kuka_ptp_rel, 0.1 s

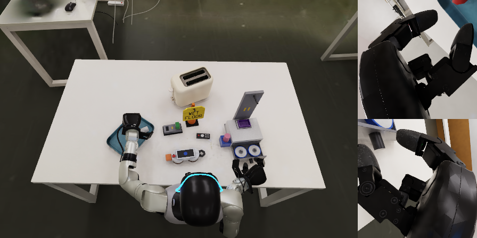R joints 31 -7 -7 -41 -40 50 -24, 211 -297 56, 72 -11 -69, 34 -81 48, 36, tips 4 62 132, 2 107 128, -40 45 61. L joints -26 44 -17 22 58 6 -10, 403 290 70, 27 24 -93, -96 16 -24, 35, tips -4 -65 131, -4 -105 134, -41 -42 56. Camera -120 48 1046, 50 1 -87, 1 -100 0

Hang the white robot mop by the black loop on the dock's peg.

R: PTP_REL {A1 0.25, A2 -2.95, A3 1.53, A4 -1.72, A5 -1.14, A6 1.52, A7 3.64}
R: GRIP(49.0)
R: SET_thumb({thumb_x -0.3, thumb_y -1.6, thumb_z 0.2})
L: GRIP(40.2)
